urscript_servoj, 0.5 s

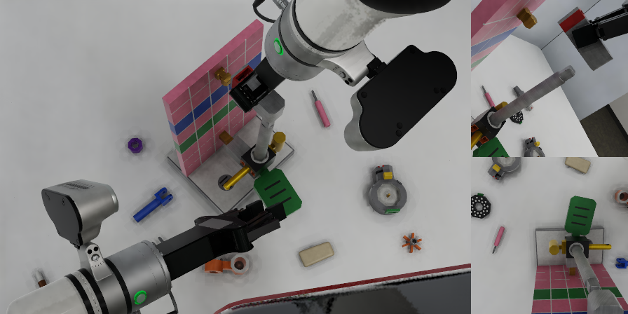R joints 74 95 -116 -87 61 94 -143, 379 -12 286, 25 18 -95, -57 82 1, 24. L joints -13 -82 150 104 16 9 258, 256 0 230, 36 -85 -38, -38 -50 77, 30. Camera 100 55 831, 35 -6 -93, -16 -99 0
servoj([1.2887, 1.6572, -2.0314, -1.5121, 1.0726, 1.6367, -2.4924]) # right
rq_move(156) # right
servoj([-0.2238, -1.4321, 2.6127, 1.8082, 0.2728, 0.1634, 4.5055]) # left
rq_move(133) # left

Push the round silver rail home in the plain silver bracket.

servoj([1.2768, 1.6643, -2.0419, -1.5102, 1.0610, 1.6267, -2.4927]) # right
rq_move(255) # right
servoj([-0.2020, -1.4655, 2.5784, 1.7532, 0.2848, 0.2638, 4.5388]) # left
rq_move(129) # left
